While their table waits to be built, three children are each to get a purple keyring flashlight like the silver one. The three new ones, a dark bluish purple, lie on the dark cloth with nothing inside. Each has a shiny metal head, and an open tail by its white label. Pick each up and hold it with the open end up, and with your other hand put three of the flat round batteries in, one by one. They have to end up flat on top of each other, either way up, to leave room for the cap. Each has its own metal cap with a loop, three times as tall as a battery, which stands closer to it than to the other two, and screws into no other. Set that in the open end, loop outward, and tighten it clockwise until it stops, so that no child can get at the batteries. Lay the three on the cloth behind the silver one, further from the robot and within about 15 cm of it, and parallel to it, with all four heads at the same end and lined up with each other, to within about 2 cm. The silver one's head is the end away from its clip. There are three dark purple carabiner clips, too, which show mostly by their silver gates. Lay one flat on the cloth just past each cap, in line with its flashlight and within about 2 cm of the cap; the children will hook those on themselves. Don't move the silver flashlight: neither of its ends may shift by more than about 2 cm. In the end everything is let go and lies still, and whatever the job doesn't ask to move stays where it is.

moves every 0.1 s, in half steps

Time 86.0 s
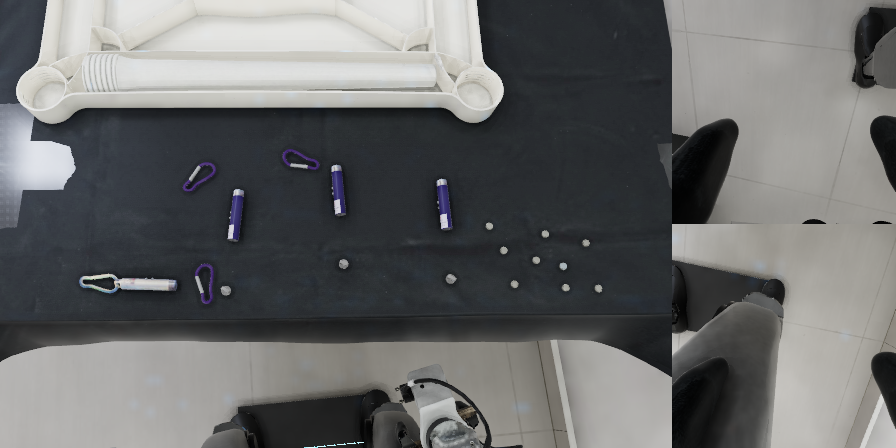C575 R542746244497598520595497531078e542655224 L429742214482598506597516519078e452652208

R506490503502500500500 L499490506504502498500
R512480503504502502500 L501480514506502499500
R510468517510502503500 L501470532512504499500
R512466521510502503500 L502468542514504497500
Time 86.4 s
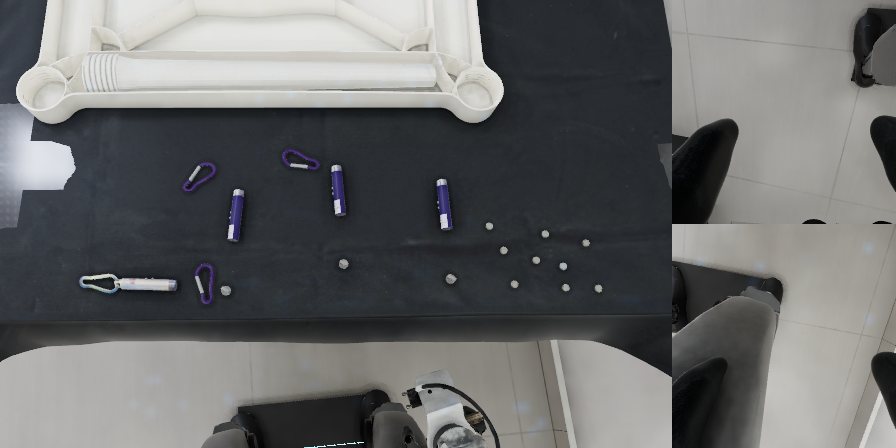C575 R544744242497598521595496530078e544655215 L429739214483598509597515519078e453651199

R514466523510502503500 L500468540516506498500
R516466522510502503500 L501468532514504497500
R516468518510502503500 L499468530512504497500
R515468515510502503500 L497468530512504499500
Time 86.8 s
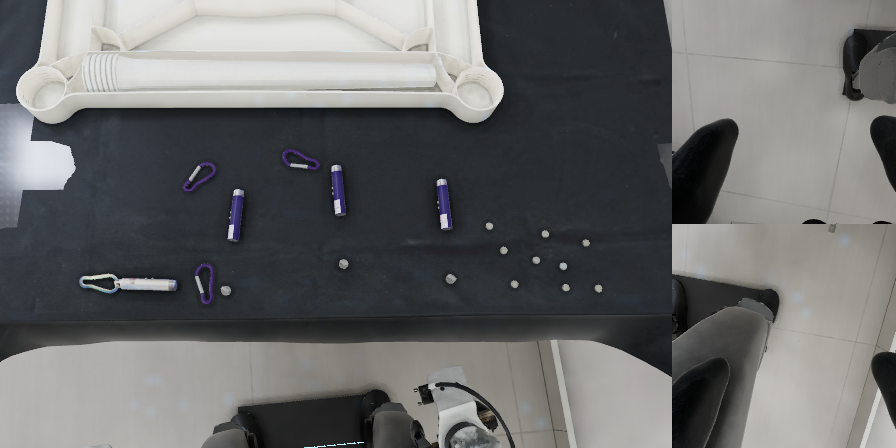C575 R547738245496596526596497528078e546653209 L430734219485598516598512517078e453649193

R517468514508504503500 L497468528512504499500
R517468514508504503500 L497468528512504499500
R519466514508504503500 L497466528512504497500
R521466514510504501500 L497466528514504497500
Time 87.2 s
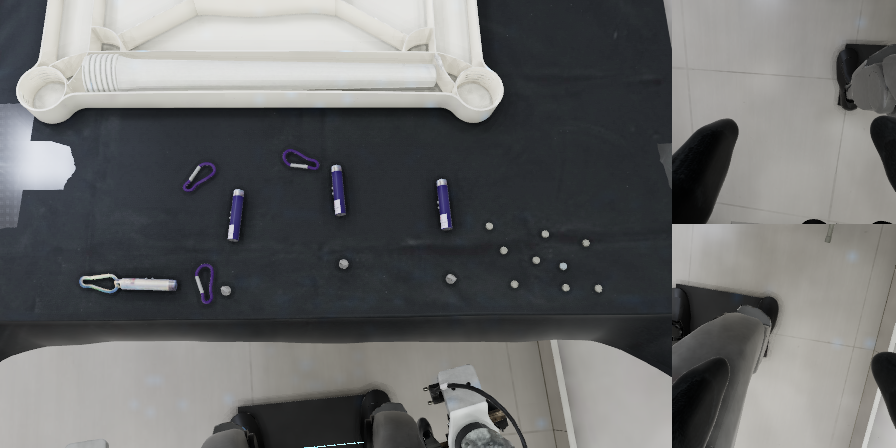C575 R548733246494595529596497527078e548652204 L430729222487597522598510515078e453647190

R521466514510504501500 L498466526514504499500
R521466514510504501500 L495466528514504499500
R521466514510504503500 L493464527512504499500
R521466512508504503500 L494464526512504499500
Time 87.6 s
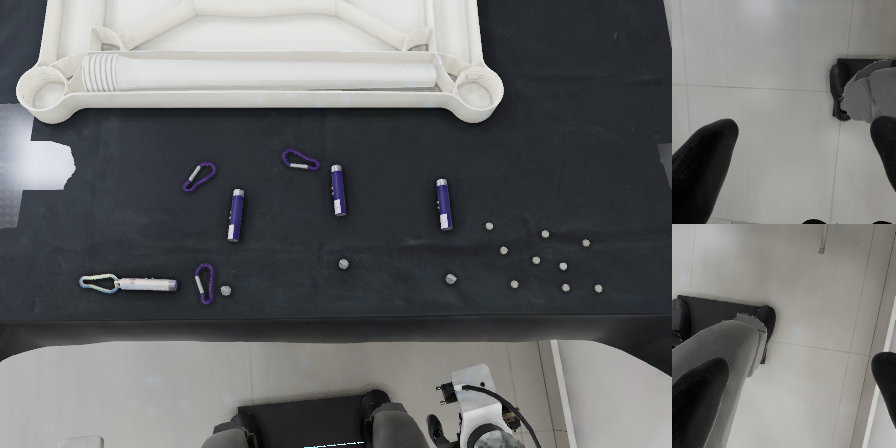C575 R551728247493594534597498525078e550650201 L430724226489595528599508513078e452646187

R521466512508504501500 L496464526512504499500
R521464512510504501500 L496464526514504499500
R521464512510504501500 L494464526514504499500
R523464512510504501500 L494464526514502499500
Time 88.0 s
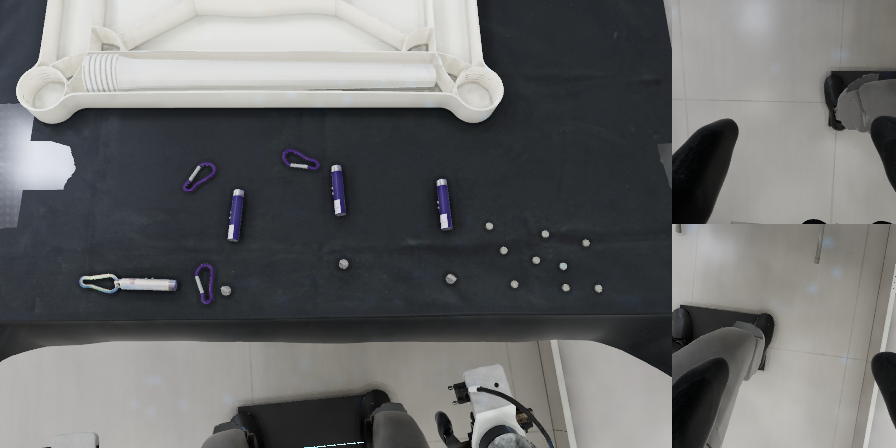C575 R553723248493592538597498524078e551649197 L430720229491594534599505510078e452644185

R523464512510502501500 L494462526514502499500
R523464512510502501500 L494462526514502499500
R523464512510504503500 L492462525512504499500
R521464512510504503500 L494462526512504499500
